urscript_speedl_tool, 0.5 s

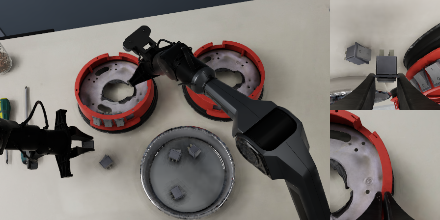R -90 766 498, -42 80 43, 71 -1 70, 0. L -231 779 274, 59 78 21, -16 -14 98, 24. Camera 852, -4 90 43, 100 4 0

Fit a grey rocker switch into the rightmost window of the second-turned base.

speedl(in_tool([0.000, 0.000, 0.000, 0.00, 0.00, 0.00]), a=5) # right
rq_move(255) # right
speedl(in_tool([-0.083, -0.002, 0.047, 0.30, 0.73, 1.04]), a=5) # left
rq_move(255) # left
